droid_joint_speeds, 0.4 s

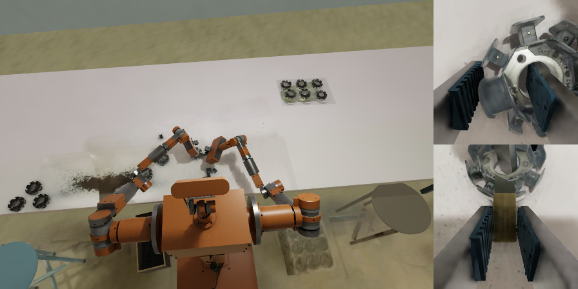R joints 131 -94 -110 -69 35 84 -43, 516 -2 42, 22 54 -81, 92 -38 0, 19. L joints -131 -94 144 -70 -35 84 16, 568 75 22, 9 -24 -97, -93 -37 0, 36. Camera -177 -35 1320, 51 -3 -86, -8 -100 -2

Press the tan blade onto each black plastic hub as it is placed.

[0.04, 0.00, 0.01, -0.10, 0.01, 0.12, 0.07, 1.00, -0.02, -0.01, -0.07, -0.10, 0.02, 0.13, -0.02, 1.00]
